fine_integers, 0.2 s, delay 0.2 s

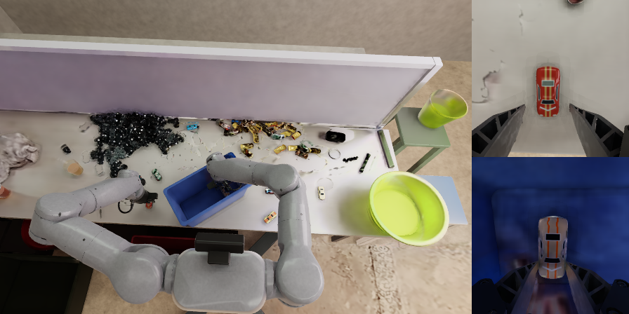R 406 42 36, 0 0 -100, -57 82 0, 30. L 303 387 35, 0 0 -100, 7 -100 0, 52. Camera -13 -34 1224, 44 1 -90, 5 -100 1
40606,4181,3567,-9309,29948,52,2957,30331,38738,3473,31385,1089,-44,5163

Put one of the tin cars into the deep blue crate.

40339,4183,2303,-9267,30013,21,4528,30214,38716,1395,31411,974,51,1094
